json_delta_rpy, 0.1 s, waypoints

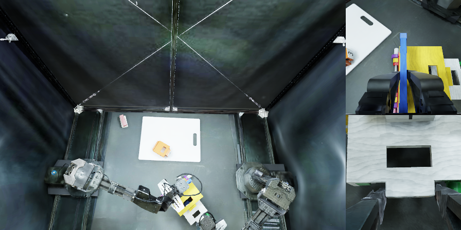R -202 -160 77, 53 41 -74, 62 -78 1, 42. L -65 -47 157, 38 -48 -79, -78 -63 0, 10. Camera -177 10 1254, 42 -2 -91, 2 -100 3

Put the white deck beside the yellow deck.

{"right": {"position": {"x": 4.5, "y": 0.0, "z": 1.0}, "rotation": {"roll": -0.5, "pitch": 0.2, "yaw": -0.4}, "grip": 0.00}, "left": {"position": {"x": 0.2, "y": -0.3, "z": 0.0}, "rotation": {"roll": 0.2, "pitch": -0.1, "yaw": 0.0}, "grip": 0.00}}
